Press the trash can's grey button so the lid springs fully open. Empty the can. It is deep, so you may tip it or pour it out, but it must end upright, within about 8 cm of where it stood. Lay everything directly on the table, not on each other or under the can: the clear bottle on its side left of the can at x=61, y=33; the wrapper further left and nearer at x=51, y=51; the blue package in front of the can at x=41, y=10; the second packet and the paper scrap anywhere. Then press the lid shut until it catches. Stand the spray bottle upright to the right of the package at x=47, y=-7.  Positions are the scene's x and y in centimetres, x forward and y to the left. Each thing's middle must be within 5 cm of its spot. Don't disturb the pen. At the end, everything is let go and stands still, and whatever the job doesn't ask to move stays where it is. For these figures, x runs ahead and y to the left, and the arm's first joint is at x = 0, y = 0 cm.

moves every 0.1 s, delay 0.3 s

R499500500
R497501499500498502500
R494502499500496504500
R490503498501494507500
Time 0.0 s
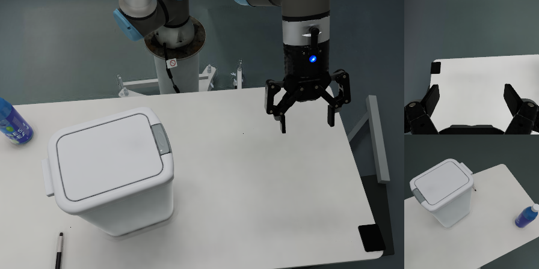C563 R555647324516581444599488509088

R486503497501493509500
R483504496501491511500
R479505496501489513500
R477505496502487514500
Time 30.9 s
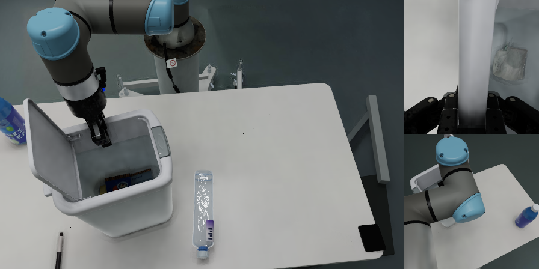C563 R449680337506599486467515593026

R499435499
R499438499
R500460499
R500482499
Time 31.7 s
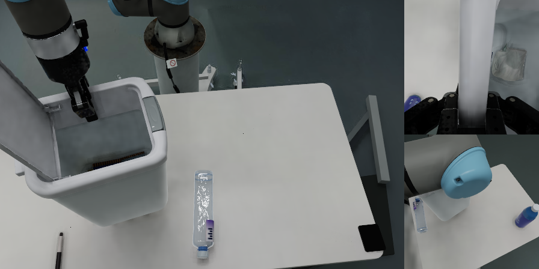C563 R448650336506599486467515593026

R500497499
R500497499
R500498499
hold
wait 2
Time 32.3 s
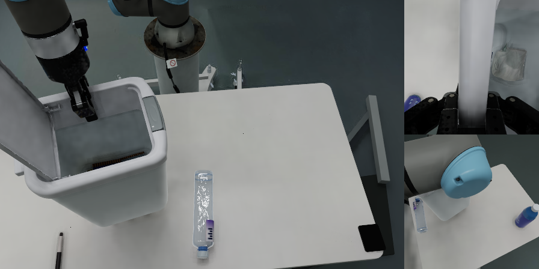C563 R448650336506599486467515593026

hold
R502499500500498500490
R510500498501492503490
R522501495502483507490
R535502492504473511490
R544502490506465514490
R552501490507460516490
R558500490508456517490
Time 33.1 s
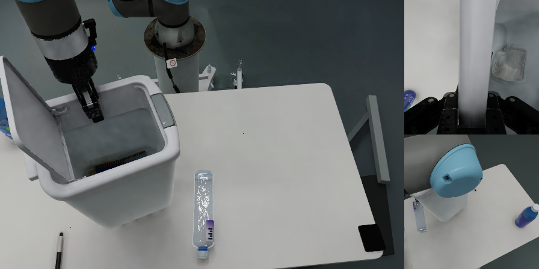C563 R453650335503599487454513588026

R561498492508453518490
R562495493509452518490
R562494495509452519490
R559492496509456518490
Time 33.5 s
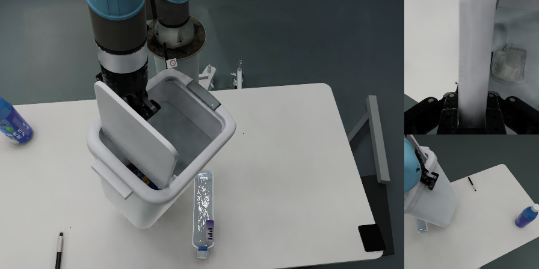C563 R472649332488599493417494555026

R555493499509460517490
R546493500508467514490
R536495500506474511490
R522497500504484507490
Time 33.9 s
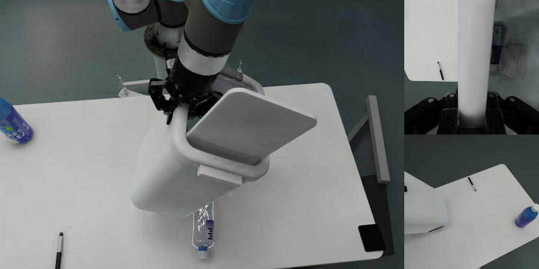C563 R494647331471595490404470499025

R510499500502493504490
R502500500
hold
hold
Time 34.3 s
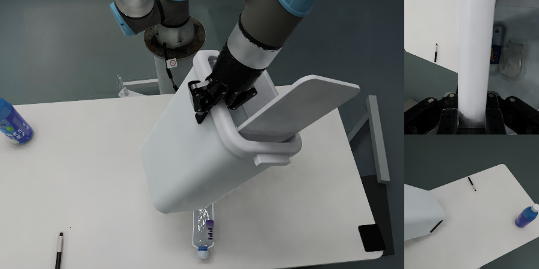C563 R505644331463592486413460470025

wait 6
R499501501497500508490
R499501501495499516490
R499501501493499522490
R498498500493499521490
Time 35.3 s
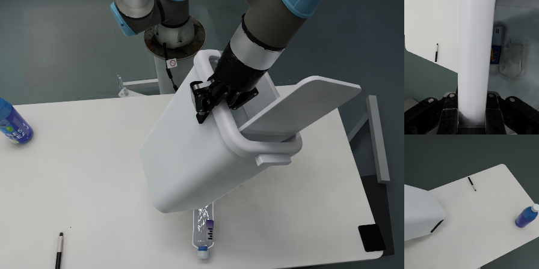C563 R506644331462591487414459469025

R498503500493500521477
R498508500493500521478
R499514500494500519478
R499515500494500516490
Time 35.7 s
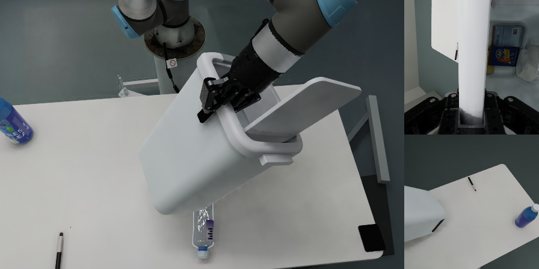C563 R505645331443580480425440473023

R499516499495500515490
R499516500495500514490
R499516500496500515490
R499516500496500514490
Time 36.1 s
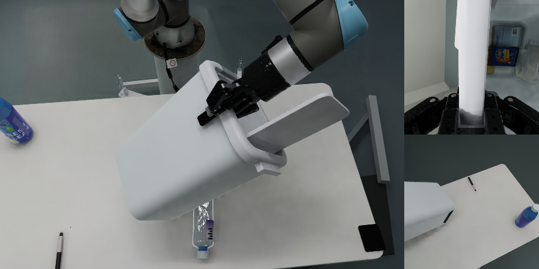C563 R505649331425560473444420479022

R499516499495500515490
R499516500495500515490
R499514500495500515490
R500514500496500515490
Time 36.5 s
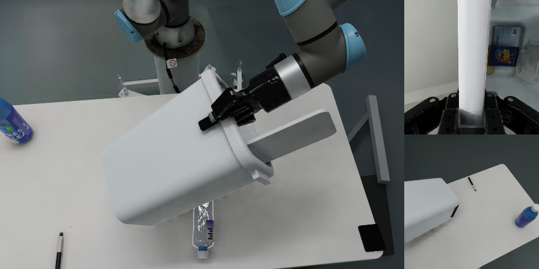C563 R505654331415544470459410485022

R499515500495500515490
R500514500496500514490
R500514500495500514490
R500514500496500514490
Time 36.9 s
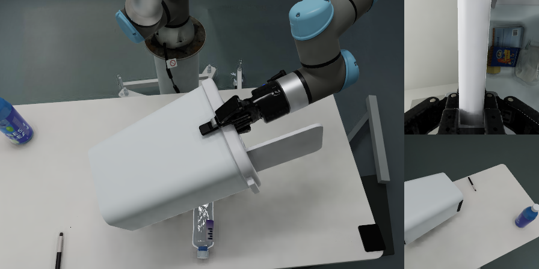C563 R504659331409526468476403491022

R500514500495500514490
R500513500496500514490
R500514500495500515490
R499514500496500514490
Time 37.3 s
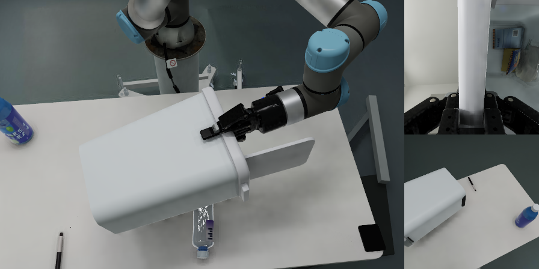C563 R504664331406509467491400497022

R502513501495500516490
R504511502494500519490
R510505504494500518490
R512497504495501514490
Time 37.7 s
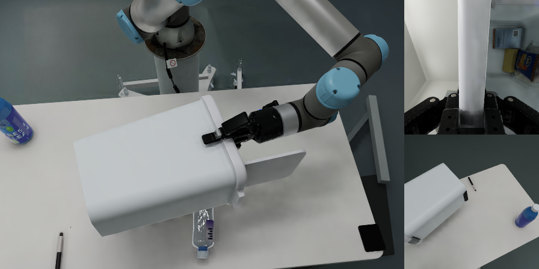C563 R505669330407489466511401504022

R514491505497501510490
R515491505497501511490
R511493504498500508490
R519487506496501512490
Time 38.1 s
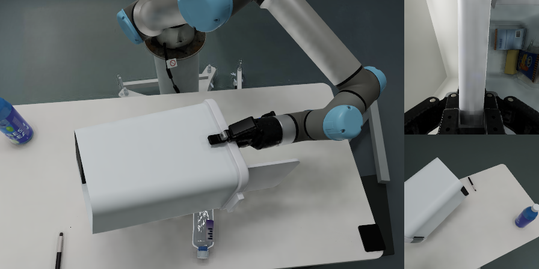C563 R508671331411469467529405511022

R529480508495500517490
R539474511493501522490
R539474510493500522490
R538475510493501522490
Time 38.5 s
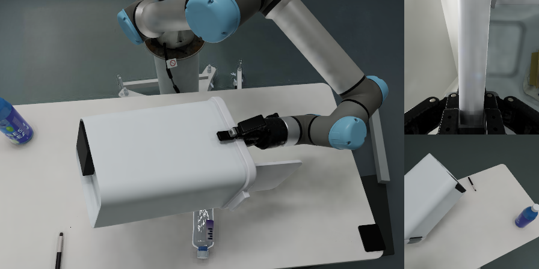C563 R514667333415457469541410515022

R537476509493500523490
R529482508494500518490
R521487505495500513490
R515490504497501509490
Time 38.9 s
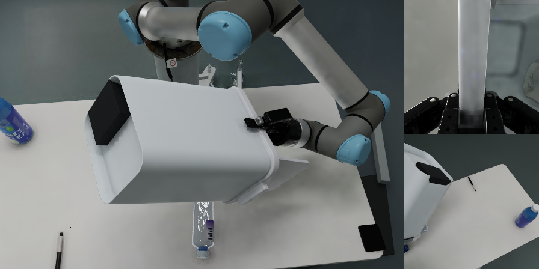C563 R527658337430433474563426522022

R515490504497501510490
R514491504498500509490
R515492503497500509490
R515493503497500509490
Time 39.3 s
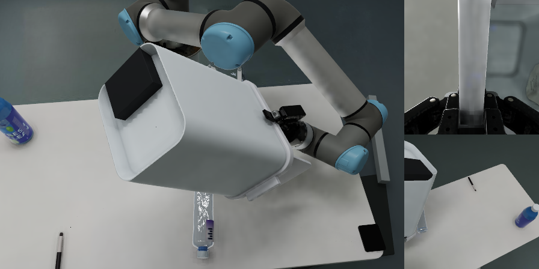C563 R535654339442422479574438527022

R517493504497501510490
R516493504497501510490
R516494504497501510490
R516495504497500509490
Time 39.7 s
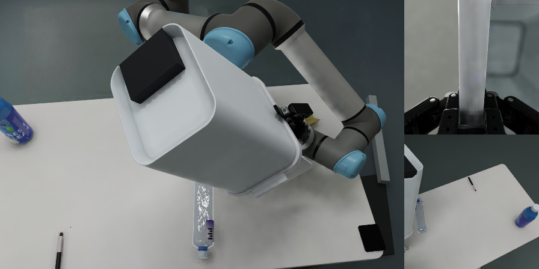C563 R540651340450415482580447529022

R517496504497500509490
R517497504498500509490
R518497504497500510490
R517497504497500510490
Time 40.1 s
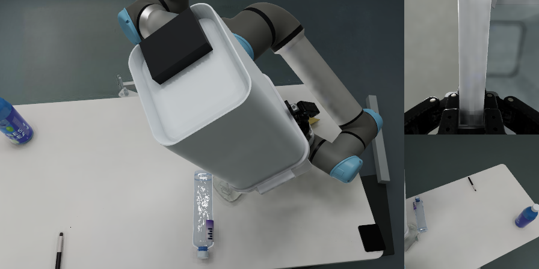C563 R546649342459410485585457531022

R512498502498500507490
R512498502498501506490
R513498502498501507490
R518498504497501509490
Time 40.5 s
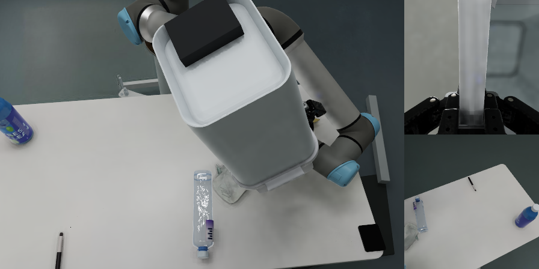C563 R551649343468406488588466532022

R518498504498500509490
R518499504498500509490
R513498502498500507490
R512499502498500507490
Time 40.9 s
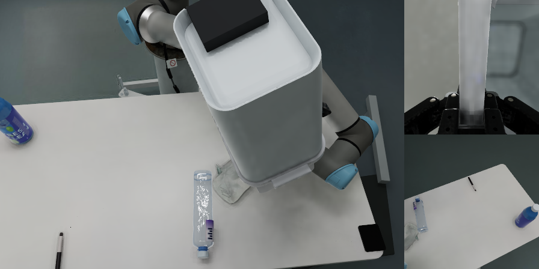C563 R556648344477403492591476533022

R513499502498500507490
R518498504497500509490
R518498504497500509490
R518498504497500509490
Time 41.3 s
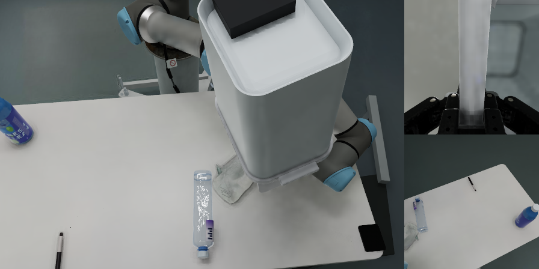C563 R561647345485401494593484534022

R512499502498500506490
R512499502498501507490
R513499502498501507490
R518498504498501509490
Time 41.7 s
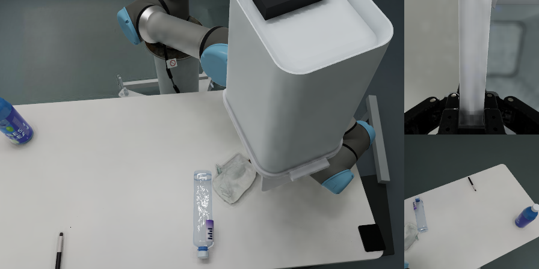C563 R567647347495400498594495534022

R518498504498500509490
R517498504497500509490
R512498502498500507490
R505499501499500503490
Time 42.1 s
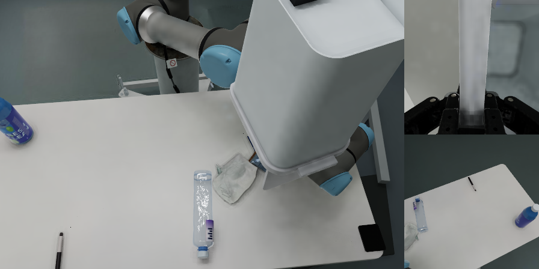C563 R572646348503400501594503534022

hold
R499499499502500492490
R497498500505500485490
R497499500507500479490
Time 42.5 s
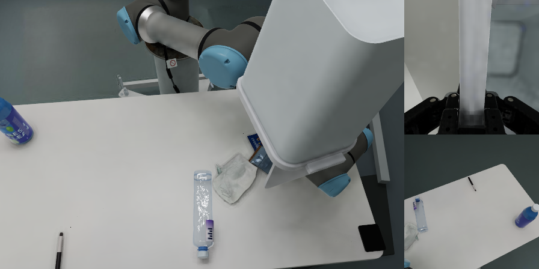C563 R576646349510401503594510534022

R497500500508500479490
R496499500507500478490
R495498501508500478490
R493497502507500479490
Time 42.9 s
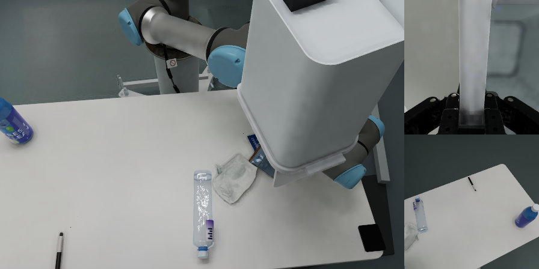C563 R574645349491400497594491534022

R492496502508501479490
R489492504507501479490
R488490504507500478490
R487489505507500479490
